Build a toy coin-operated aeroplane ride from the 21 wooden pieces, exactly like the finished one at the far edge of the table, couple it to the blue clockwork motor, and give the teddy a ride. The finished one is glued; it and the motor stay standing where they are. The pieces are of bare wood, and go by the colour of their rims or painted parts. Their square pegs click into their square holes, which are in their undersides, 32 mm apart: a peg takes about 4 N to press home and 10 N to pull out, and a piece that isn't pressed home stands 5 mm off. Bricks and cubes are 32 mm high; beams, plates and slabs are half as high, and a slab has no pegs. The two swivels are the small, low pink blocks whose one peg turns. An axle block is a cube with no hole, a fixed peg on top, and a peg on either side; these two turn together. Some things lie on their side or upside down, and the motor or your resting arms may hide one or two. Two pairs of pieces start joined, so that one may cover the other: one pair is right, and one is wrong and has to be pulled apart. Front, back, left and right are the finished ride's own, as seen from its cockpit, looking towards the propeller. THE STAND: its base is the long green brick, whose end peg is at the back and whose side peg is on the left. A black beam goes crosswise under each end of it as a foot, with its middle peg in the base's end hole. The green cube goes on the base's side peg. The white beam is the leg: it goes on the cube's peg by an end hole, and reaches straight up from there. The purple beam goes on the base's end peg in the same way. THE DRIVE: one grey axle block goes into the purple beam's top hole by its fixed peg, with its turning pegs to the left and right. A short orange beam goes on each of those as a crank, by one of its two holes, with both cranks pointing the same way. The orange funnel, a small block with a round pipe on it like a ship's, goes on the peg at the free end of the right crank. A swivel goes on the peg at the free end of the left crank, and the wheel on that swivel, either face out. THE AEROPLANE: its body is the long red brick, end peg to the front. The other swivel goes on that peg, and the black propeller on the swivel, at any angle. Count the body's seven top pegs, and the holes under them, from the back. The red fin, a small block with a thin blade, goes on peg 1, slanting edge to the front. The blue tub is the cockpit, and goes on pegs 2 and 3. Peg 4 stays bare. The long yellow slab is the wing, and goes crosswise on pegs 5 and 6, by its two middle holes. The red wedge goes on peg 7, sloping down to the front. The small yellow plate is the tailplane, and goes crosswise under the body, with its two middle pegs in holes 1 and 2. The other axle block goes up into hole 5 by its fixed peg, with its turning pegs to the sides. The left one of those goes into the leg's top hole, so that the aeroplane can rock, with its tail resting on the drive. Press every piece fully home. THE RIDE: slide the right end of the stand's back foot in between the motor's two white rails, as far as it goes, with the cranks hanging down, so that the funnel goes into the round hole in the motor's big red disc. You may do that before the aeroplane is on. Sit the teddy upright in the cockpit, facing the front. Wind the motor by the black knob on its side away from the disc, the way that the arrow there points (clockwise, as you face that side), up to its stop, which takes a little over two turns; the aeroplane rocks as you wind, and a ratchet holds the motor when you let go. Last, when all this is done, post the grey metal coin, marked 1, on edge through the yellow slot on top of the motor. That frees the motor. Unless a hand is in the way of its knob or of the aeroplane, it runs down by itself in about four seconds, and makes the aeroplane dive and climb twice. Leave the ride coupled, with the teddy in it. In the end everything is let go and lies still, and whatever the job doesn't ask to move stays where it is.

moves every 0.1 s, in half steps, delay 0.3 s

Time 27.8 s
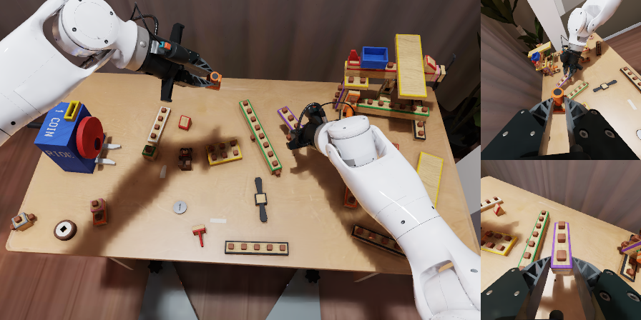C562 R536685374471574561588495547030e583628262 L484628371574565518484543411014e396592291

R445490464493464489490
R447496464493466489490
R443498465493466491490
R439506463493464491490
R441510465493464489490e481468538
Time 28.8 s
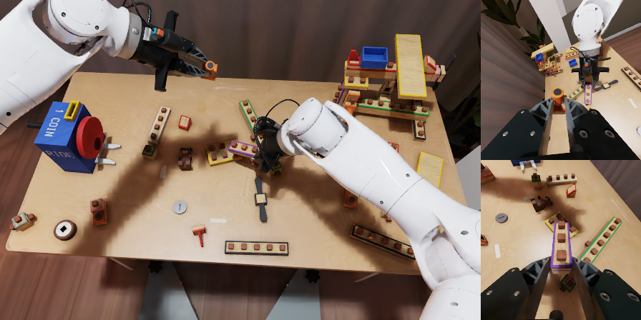C562 R506685354459588524539494592030e579614275 L483625373574564519484544412014e397590292

R470512482496482494490
R472514482496482494490
R468514481496482494490
R475510486498486496490
R483506491500490498490
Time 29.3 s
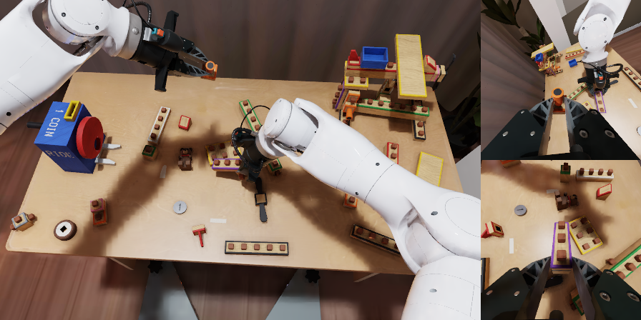C562 R498689348460591512521497598030e572612281 L483625373574565519484544412014e397590292

R489506491500492498490
R489506491498492496490
R485506491498492496490
R485506493498492498490
R487506491498492498490
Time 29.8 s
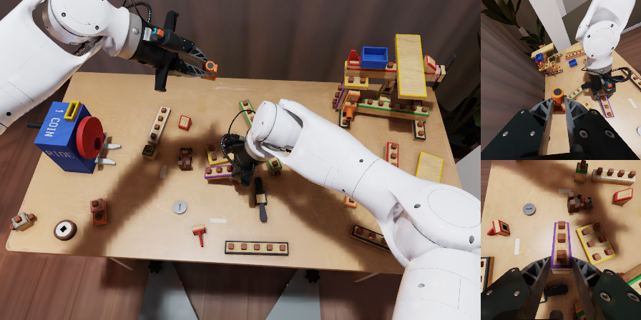C562 R493691345462592506511498599030e568612284 L483625373574565519484544412014e397590292

R489506491500492498490
R492504495500494498490
R496502496
hold
hold
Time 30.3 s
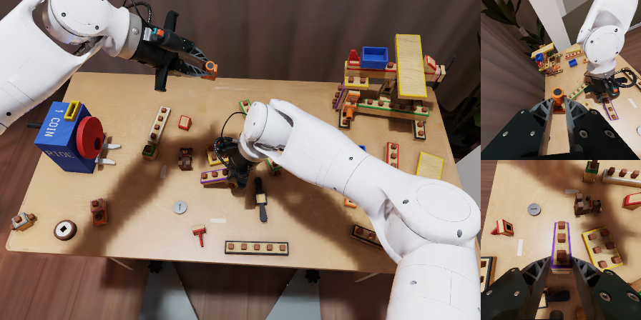C562 R490693343463593503505499600030e565611285 L483625373574565519484544412014e397590292

hold
R500510498
R500516498
R500518498
R500518498
R500514500
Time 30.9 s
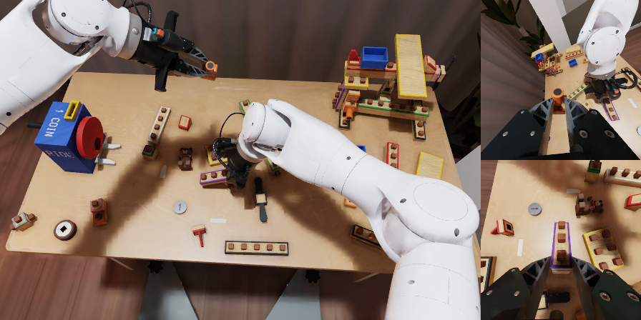C562 R490693343463593502504499600030e565612286 L483625373574565519484544412014e397590292

R500514500
R500514500
R500512498
R500506498
hold
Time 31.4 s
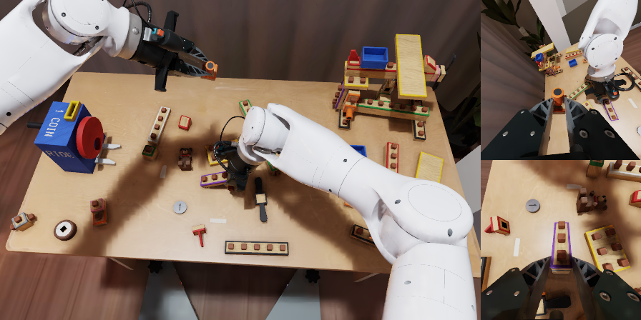C562 R490696343464593502504499600030e564613286 L483625373574565519484544412014e397590292

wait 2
R500502500500498500520
R500502500500498500520
R500502498500500500517
R500500500
hold
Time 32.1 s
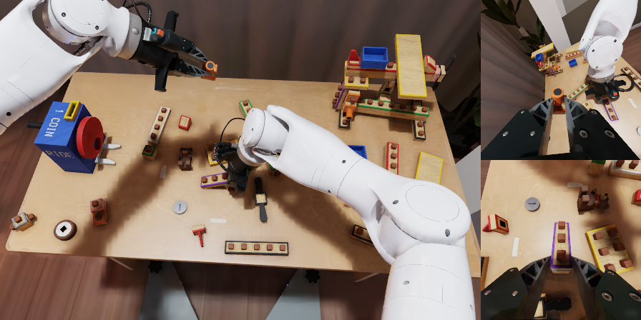C562 R490698343463593502504499600039e563613285 L483625373574565519484544412014e397590292

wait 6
R510472499
R522446498
R526444500504488498510
R526456498506476496510
R522480494506468496506
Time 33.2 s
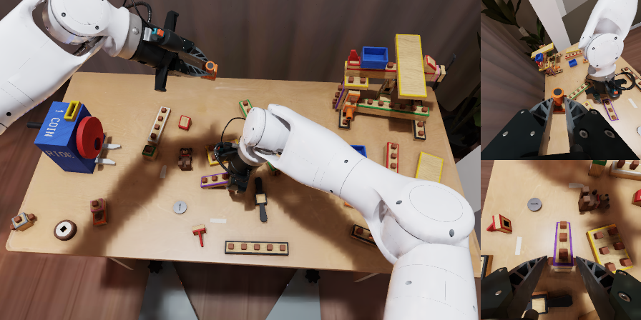C562 R491695342464593501503500600049e565612285 L483625373574565519484544412014e397590292

R520496494507466493500
R519506492507464491500
R513504493507462493500
R513504493507464493500
R513504491507464493500
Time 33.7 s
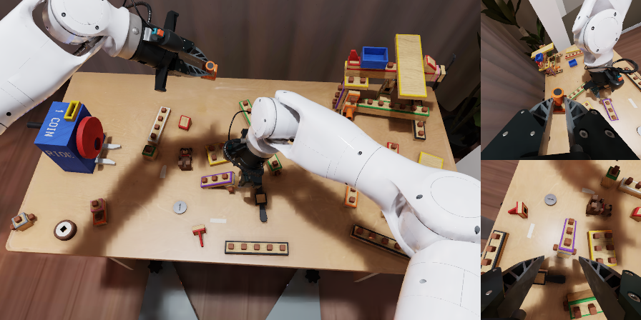C562 R497688341467594497479495598059e568605286 L483625373574565519484544412014e397590292

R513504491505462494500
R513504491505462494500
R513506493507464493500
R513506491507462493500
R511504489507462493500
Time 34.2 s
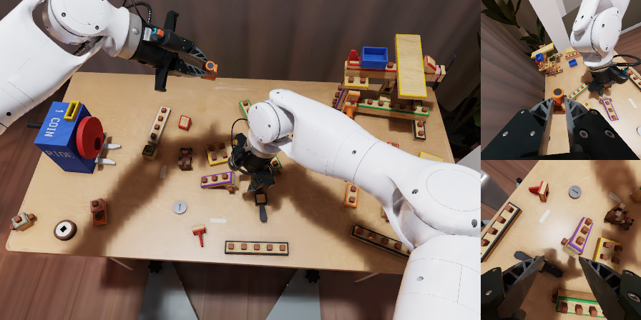C562 R501689338474596493447492584059e567602287 L483625373574565519484544412014e397590292

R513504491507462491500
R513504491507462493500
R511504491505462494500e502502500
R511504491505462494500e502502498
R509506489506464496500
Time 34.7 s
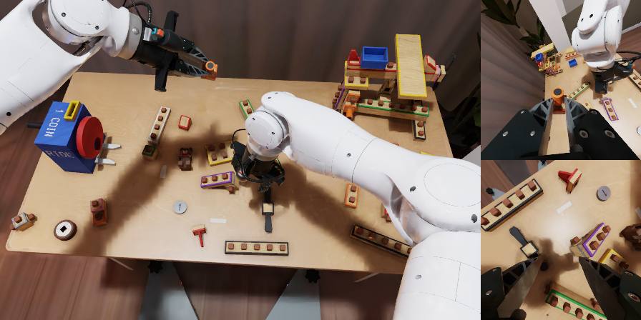C562 R505691336483598492421491560059e566600288 L483625373574565519484544412014e397590292

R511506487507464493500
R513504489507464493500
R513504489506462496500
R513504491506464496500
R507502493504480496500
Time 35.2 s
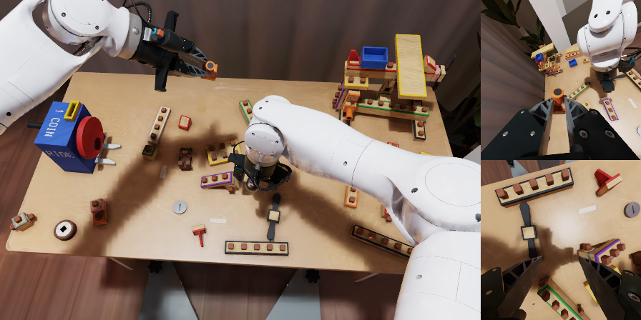C562 R508692334492600494404494526059e567599288 L483625373574565519484544412014e397590292

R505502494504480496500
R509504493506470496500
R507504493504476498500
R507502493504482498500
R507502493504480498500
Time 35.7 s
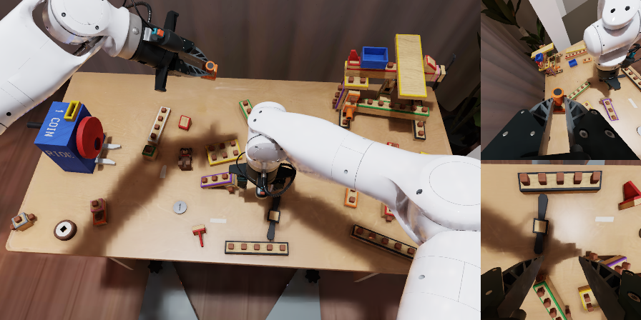C562 R511693333498600498400498500059e568598287 L483625373574565519484544412014e397590292

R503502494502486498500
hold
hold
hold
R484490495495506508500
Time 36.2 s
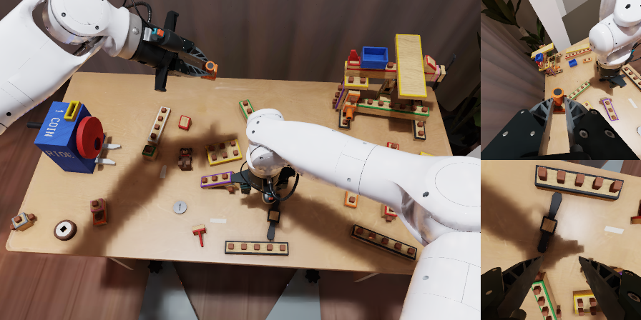C562 R513693332500600500401500488059e569597287 L483625373574565519484544412014e397590292

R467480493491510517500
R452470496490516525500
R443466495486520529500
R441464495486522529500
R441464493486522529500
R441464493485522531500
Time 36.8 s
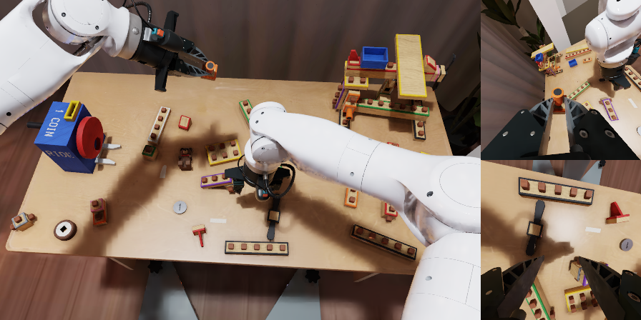C562 R505689330486599493401486496059e570597287 L483625373574565519484544412014e397590292

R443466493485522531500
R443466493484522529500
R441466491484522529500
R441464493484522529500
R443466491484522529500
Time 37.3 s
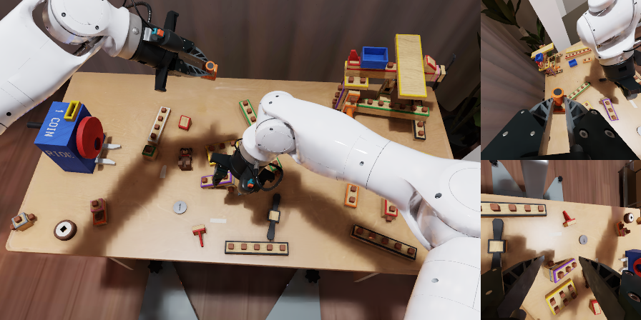C562 R488679327455588485411459521059e571599285 L483625373574565519484544412014e397590292

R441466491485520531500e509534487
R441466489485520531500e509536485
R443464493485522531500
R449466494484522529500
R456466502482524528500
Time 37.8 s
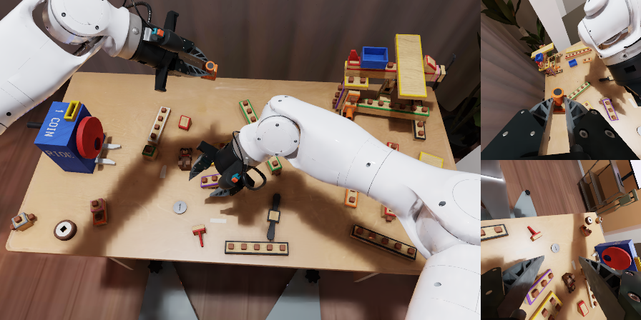C562 R474670326433573485429443540059e573604283 L483625373574565519484544412014e397590292

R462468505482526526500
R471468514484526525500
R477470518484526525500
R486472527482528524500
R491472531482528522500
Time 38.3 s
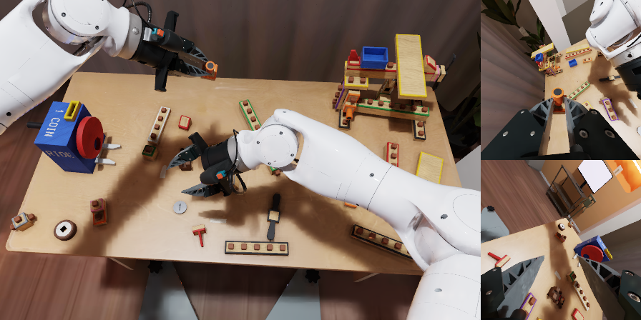C562 R461660327413549494459435564059e575610280 L483625373574565519484544412014e397590292

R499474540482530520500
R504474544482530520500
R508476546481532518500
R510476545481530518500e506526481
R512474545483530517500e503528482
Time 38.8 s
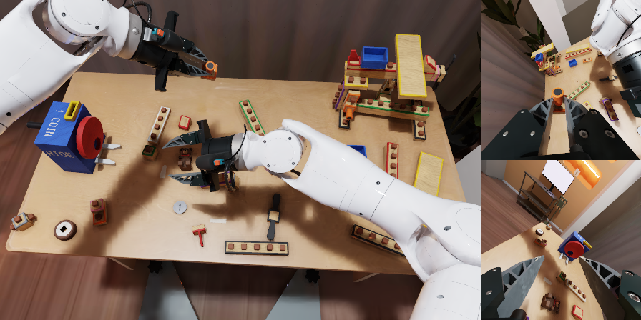C562 R459653335406533510487440579059e577615277 L483625373574565519484544412014e397590292

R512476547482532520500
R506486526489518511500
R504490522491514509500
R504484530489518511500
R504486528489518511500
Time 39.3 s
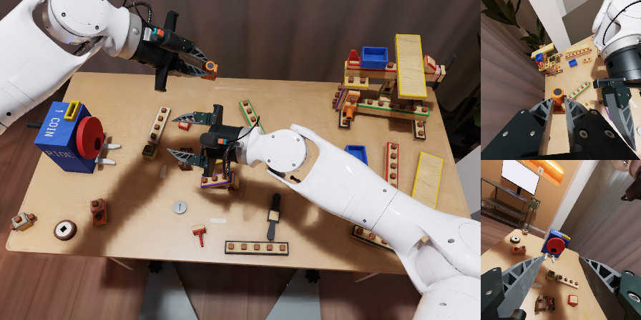C562 R461646346407522530517453587059e578620273 L483625373574565519484544412014e397590292

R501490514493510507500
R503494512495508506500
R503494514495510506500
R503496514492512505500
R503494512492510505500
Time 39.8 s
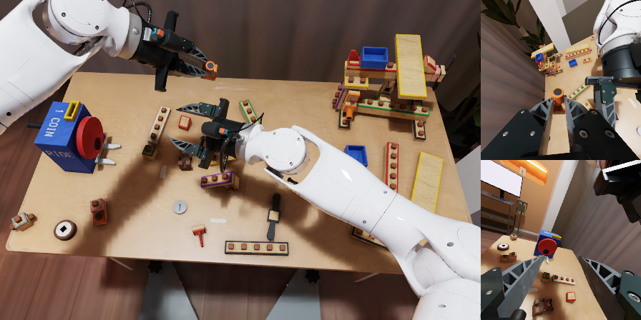C562 R463643353410517541532462587059e578621272 L483625373574565519484544412014e397590292

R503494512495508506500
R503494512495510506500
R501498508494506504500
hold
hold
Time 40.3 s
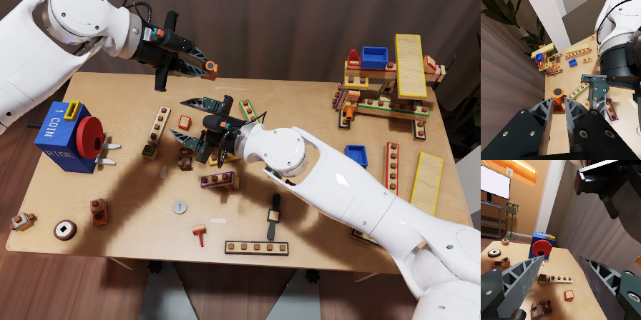C562 R464642356414516548541467585059e578622272 L483625373574565519484544412014e397590292

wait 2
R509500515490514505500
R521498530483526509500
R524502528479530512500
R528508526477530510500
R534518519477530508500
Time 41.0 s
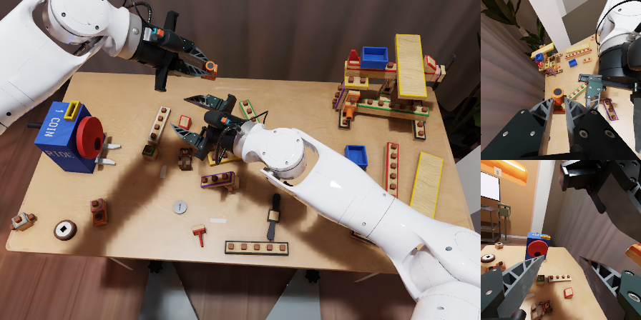C562 R466641360419516556552476582059e577624271 L483625373574565519484544412014e397590292

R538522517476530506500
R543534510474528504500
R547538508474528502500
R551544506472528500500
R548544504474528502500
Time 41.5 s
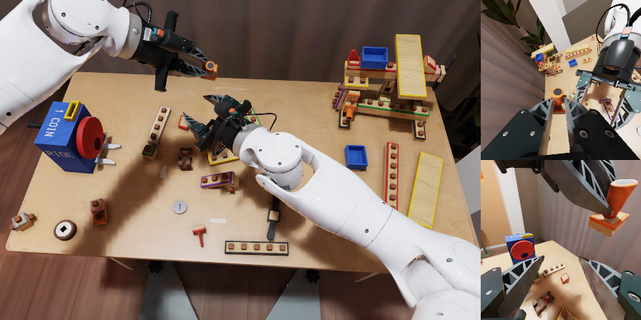C562 R474645365433524571572495569059e577628268 L483625373574565519484544412014e397590292

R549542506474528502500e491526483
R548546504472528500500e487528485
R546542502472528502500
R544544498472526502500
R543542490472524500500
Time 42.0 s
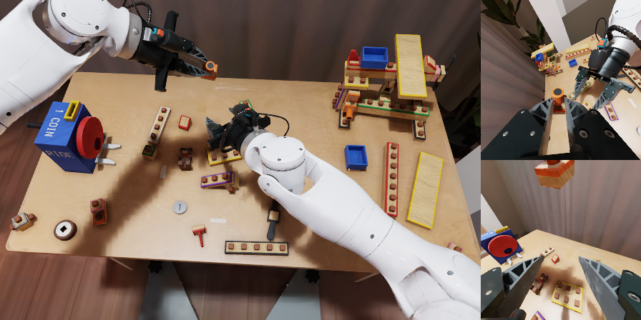C562 R487657367453542577587511547059e577632264 L483625373574565519484544412014e397590292

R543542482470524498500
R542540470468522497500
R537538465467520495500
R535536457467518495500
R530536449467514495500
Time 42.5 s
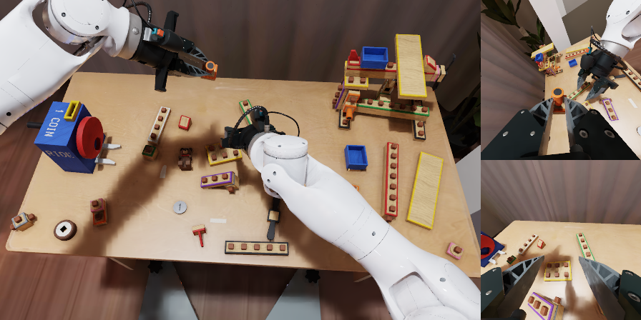C562 R499668365471563572596520521059e574636263 L483625373574565519484544412014e397590292

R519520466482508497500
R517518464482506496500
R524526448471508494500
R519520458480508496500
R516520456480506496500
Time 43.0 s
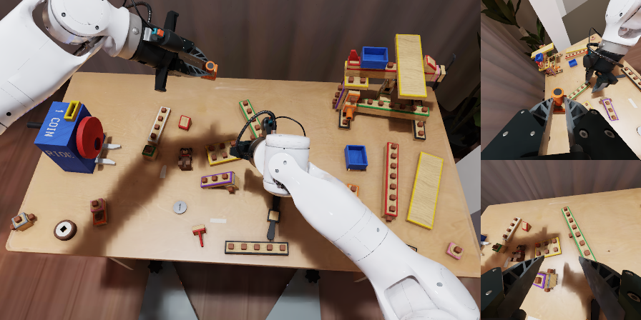C562 R507677354482581556598519504059e572638262 L483625373574565519484544412014e397590292

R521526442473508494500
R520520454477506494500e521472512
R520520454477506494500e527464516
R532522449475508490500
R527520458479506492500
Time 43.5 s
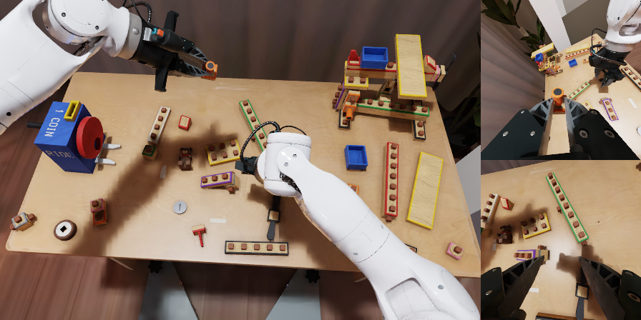C562 R511683341489592536599514493059e573638261 L483625373574565519484544412014e397590292

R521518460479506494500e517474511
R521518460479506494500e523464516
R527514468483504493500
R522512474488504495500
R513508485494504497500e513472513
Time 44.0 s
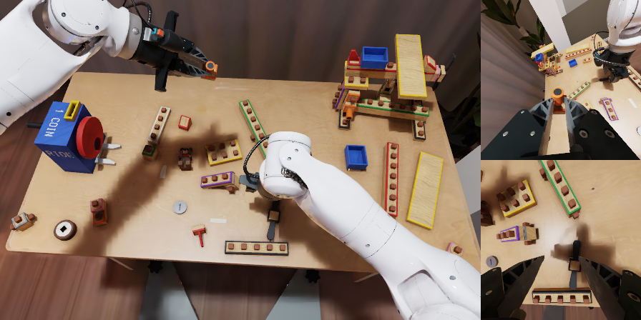C562 R516689327495599515599507485059e577631264 L483625373574565519484544412014e397590292

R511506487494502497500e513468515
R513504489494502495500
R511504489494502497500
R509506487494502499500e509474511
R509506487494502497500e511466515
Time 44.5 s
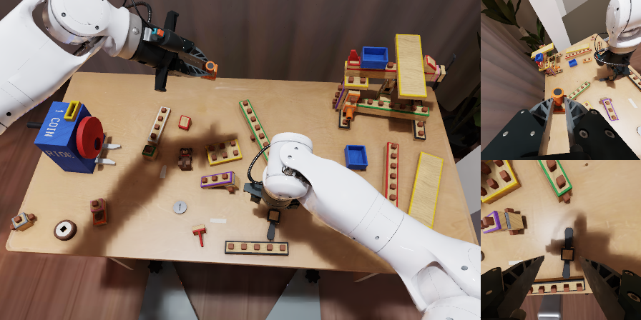C562 R519691322498600507598503483059e581626266 L483625373574565519484544412014e397590292

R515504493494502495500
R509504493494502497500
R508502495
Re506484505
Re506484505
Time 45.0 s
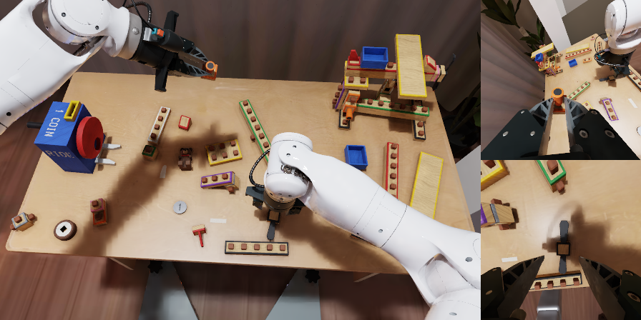C562 R521693319500600500598500480059e582621269 L483625373574565519484544412014e397590292

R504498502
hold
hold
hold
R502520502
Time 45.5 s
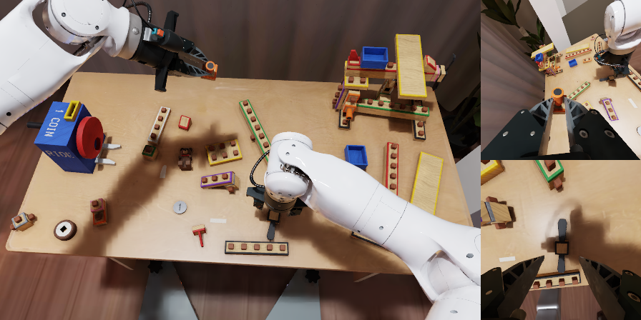C562 R521693318500600499598499481059e582620270 L483625373574565519484544412014e397590292

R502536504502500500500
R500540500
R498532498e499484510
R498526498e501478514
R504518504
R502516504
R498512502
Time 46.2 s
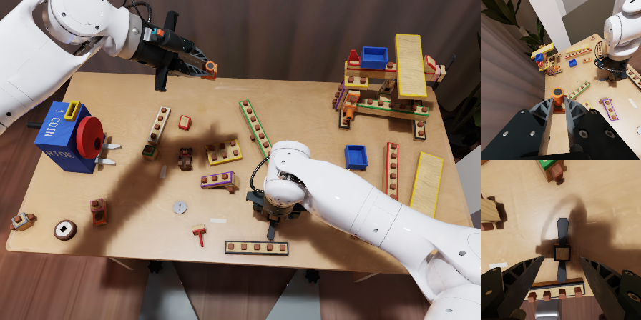C562 R521701318500600500598500480059e581620270 L483625373574565519484544412014e397590292

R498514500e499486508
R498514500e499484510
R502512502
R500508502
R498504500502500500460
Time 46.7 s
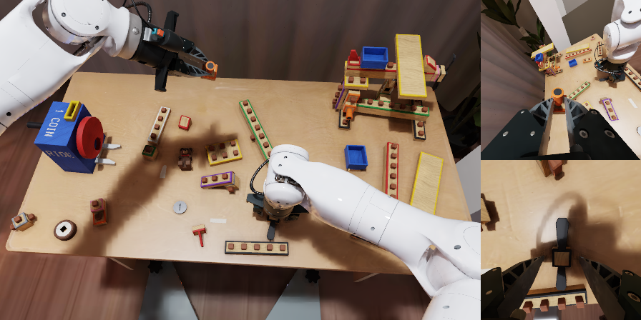C562 R521704319500600500598500480059e581618271 L483625373574565519484544412014e397590292

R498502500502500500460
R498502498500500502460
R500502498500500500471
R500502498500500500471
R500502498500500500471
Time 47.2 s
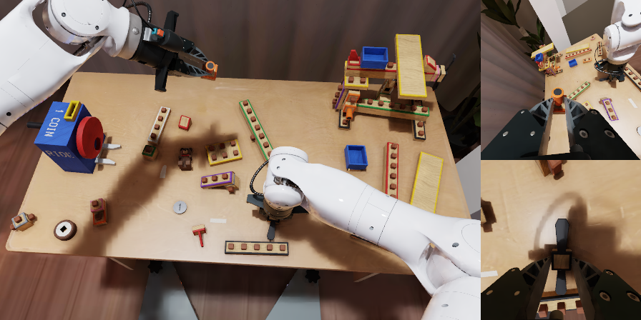C562 R521705319500600501598500480030e581617272 L483625373574565519484544412014e397590292

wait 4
R500474498
R502446498
R502412502504498500490
R506396500506496498490
R500412530515486491490e506442520
R495432561523476486490e485442535
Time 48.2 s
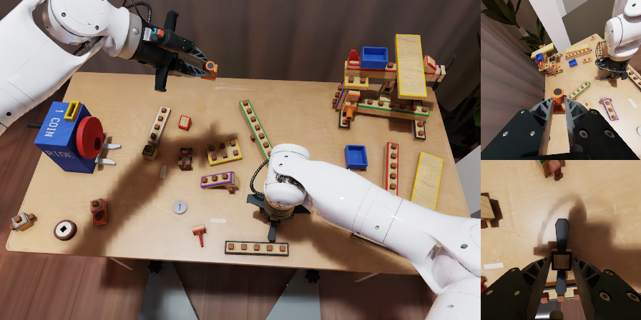C562 R521699317501600500598499481030e582615272 L483625373574565519484544412014e397590292

R490442573525472482490
R486444573525472482490
R486446571525472482490
R486448569525472484490e474446530
R488448569525472484490e474438528
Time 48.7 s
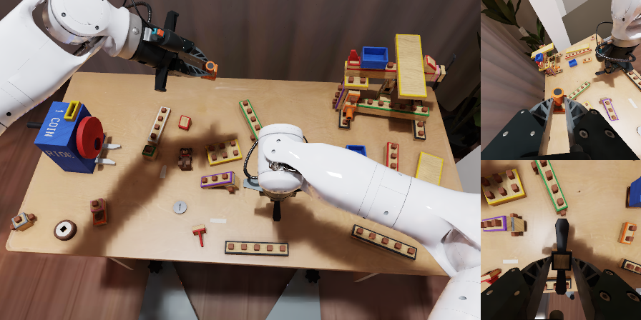C562 R521682327510598515599490496030e581604277 L483625373574565519484544412014e397590292

R492442573526472480490
R490442571525474482490
R486446567523472482490
R487446567525472482490e479458514
R486448567525472482490e481458512
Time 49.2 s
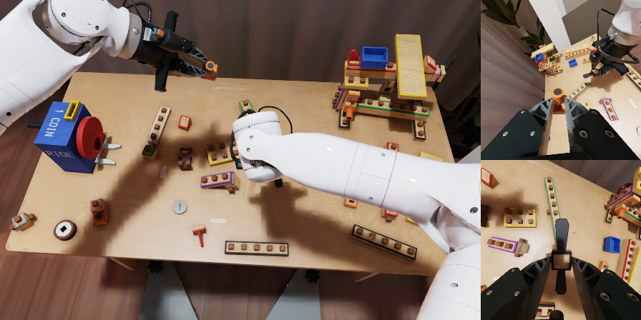C562 R519670344519590539595473517030e575594283 L483625373574565519484544412014e397590292

R490444569525474482490
R487446567523474482490
R491452561521472482490
R493456557521470482490
R500466548517470483490
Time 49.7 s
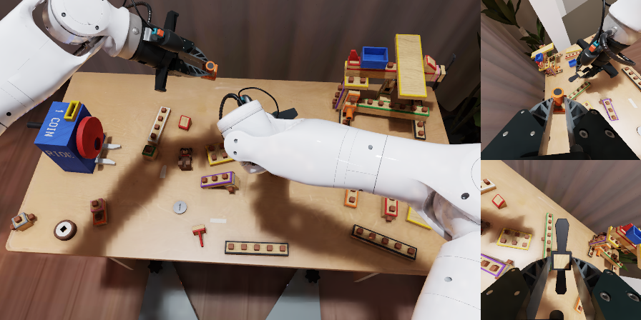C562 R515656363519574564581451533030e571587286 L483625373574565519484544412014e397590292

R507474542513468483490e507462491
R516486529507468483490e513454487
R524488522506468481490
R527500510501468482490
R528512500497466482490
